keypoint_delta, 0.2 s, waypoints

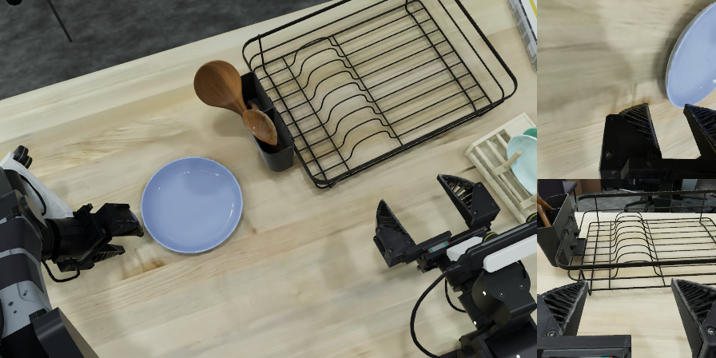R 221 882 317, -40 14 90, 91 0 41, 93. L -231 963 271, 50 83 26, 71 -56 43, 41. Camera 1026, 0 93 36, 100 0 0

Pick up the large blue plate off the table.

L497495508501497501508495508
